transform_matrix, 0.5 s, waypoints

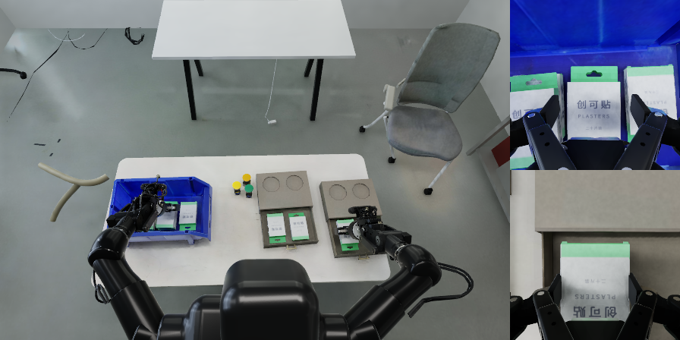R 394 -404 54, 32 2 -95, 7 -100 0, 72. L 483 369 90, 37 -1 -93, -1 -100 0, 82. Camera 1 8 1275, 49 -2 -87, -1 -100 1
right matrix: 0.946 0.067 0.318 0.394 0.062 -0.998 0.025 -0.404 0.319 -0.004 -0.948 0.054; gripper: 0.072
left matrix: 0.930 -0.014 0.367 0.483 -0.013 -1.000 -0.006 0.369 0.367 0.001 -0.930 0.090; gripper: 0.082

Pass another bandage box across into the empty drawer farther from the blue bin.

right matrix: 0.947 0.063 0.315 0.393 0.059 -0.998 0.020 -0.405 0.316 -0.001 -0.949 0.037; gripper: 0.069
left matrix: 0.929 -0.014 0.370 0.485 -0.013 -1.000 -0.006 0.369 0.370 0.001 -0.929 0.081; gripper: 0.081
